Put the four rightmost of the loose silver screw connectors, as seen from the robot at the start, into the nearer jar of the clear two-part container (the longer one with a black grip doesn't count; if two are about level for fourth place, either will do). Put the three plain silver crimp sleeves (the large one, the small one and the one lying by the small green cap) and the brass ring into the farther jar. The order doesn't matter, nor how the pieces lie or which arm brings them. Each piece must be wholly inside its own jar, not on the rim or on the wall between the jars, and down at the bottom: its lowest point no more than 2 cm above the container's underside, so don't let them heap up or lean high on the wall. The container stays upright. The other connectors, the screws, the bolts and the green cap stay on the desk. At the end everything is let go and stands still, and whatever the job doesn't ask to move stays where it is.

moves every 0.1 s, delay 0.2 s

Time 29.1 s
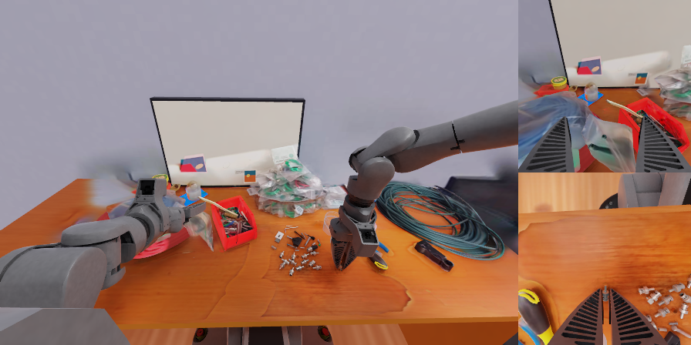C530 R561640351500600500400500505011e615517303 L442603376501548588600499500119e433600234 E500530

R504468518501518500500
R505469521502519500500
R507474526502518500500
R508478529501518500500
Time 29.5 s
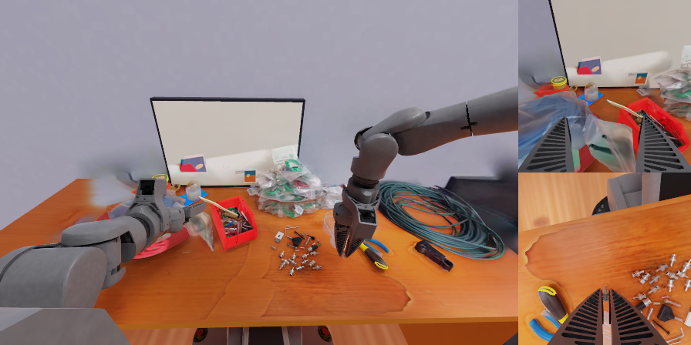C530 R562629355500600499404501528011e616514302 L442603376501548588600499500119e433600234 E500530

R508487529501517500500
R507494527501514500500
R506499521500511500500
R503500511500506500500e493491506
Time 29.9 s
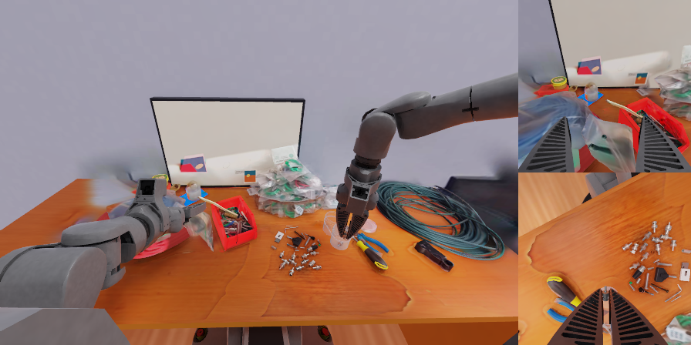C530 R565623365500600500412500547011e615512302 L442603376501548588600499500119e433600234 E500530

R502501509500505500500e493490505
R500497514501505500500
R500498514501506500500
R500500509501505501500
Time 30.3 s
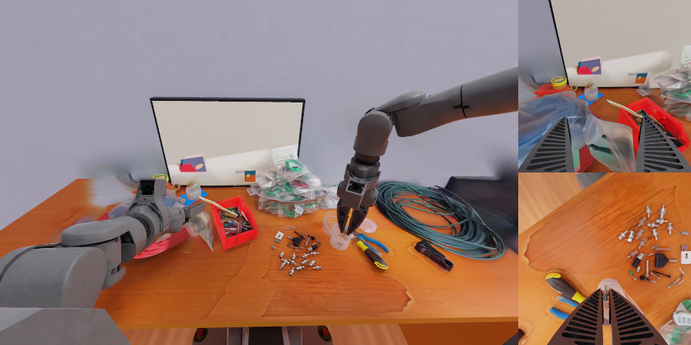C530 R568623370501600499418501557011e612510305 L442603376501548588600499500119e433600234 E500530

R500501507500504501500
R500501507500504501500e495494504
R500501508500504500500e494493505
R499497510501503500500
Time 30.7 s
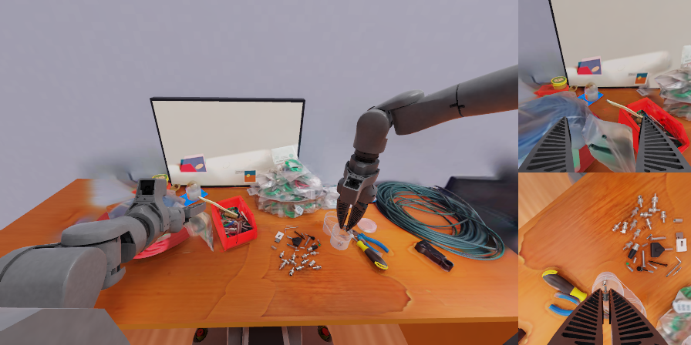C530 R569625372500600499422501562011e611510306 L442603376501548588600499500119e433600234 E500530

R498497507
R497498504
R497499502
R497499502
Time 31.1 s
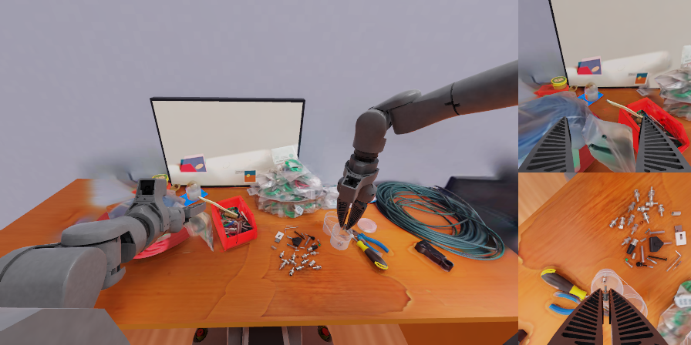C530 R569624374501600499423501564011e610509307 L442603376501548588600499500119e433600234 E500530

R497499501
R497499501
R497499501
R498499501
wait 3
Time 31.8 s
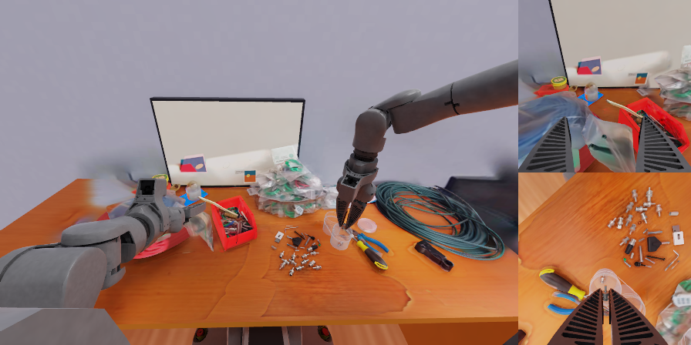C530 R569624375500600500423500564011e610509308 L442603376501548588600499500119e433600234 E500530

R499508500
R499517500
R501519499
R503518499
R504513499
R504509499
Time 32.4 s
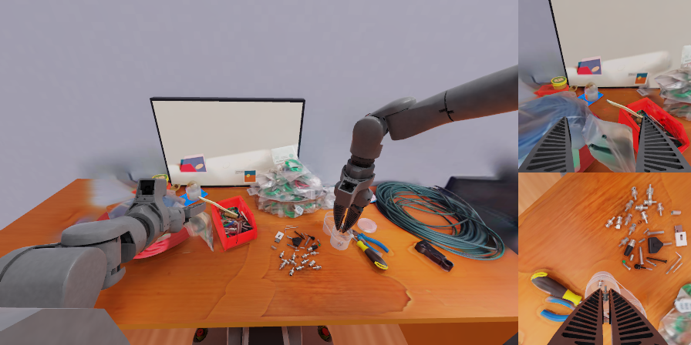C530 R567630375499600500424499564011e609511309 L442603376501548588600499500119e433600234 E500530

R504506500
R504504500
R504502500500500499514
R504502500
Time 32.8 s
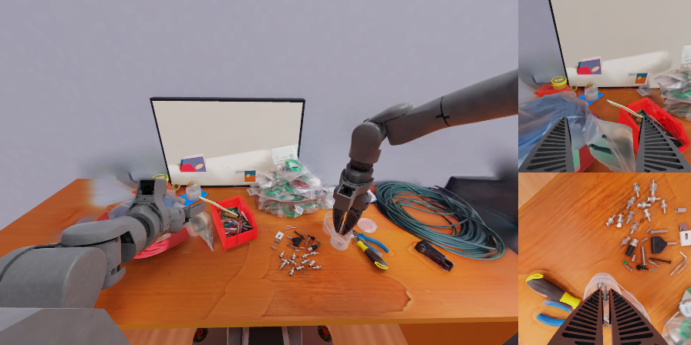C530 R567632375499600500424499564011e609513309 L442603376501548588600499500119e433600234 E500530

R504502499500500499496
R502501499500500499494
hold
hold
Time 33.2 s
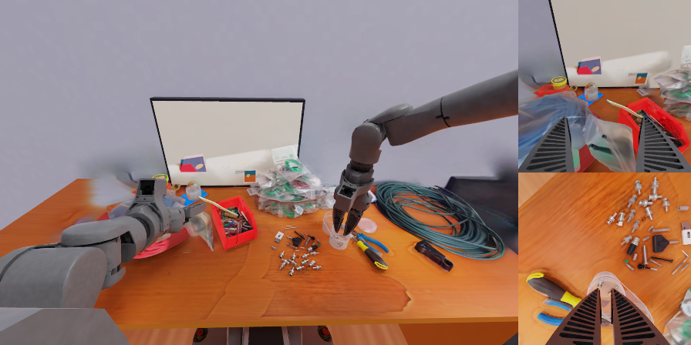C530 R568632375500600500424500565013e609513309 L442603376501548588600499500119e433600234 E500530

hold
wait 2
R500485499500507500500
R500470499500515500500
R490468491501519500505
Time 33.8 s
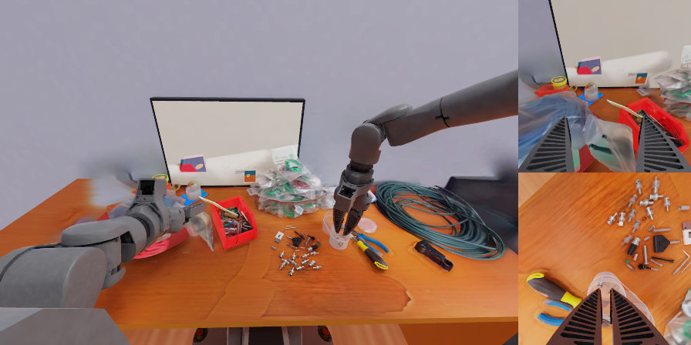C530 R568632374500600500425500566015e609512309 L442603376501548588600499500119e433600234 E500530

R480472481501519500505
R477488475500517501500
R478501475500515500500
R481506481501511500500e497492501
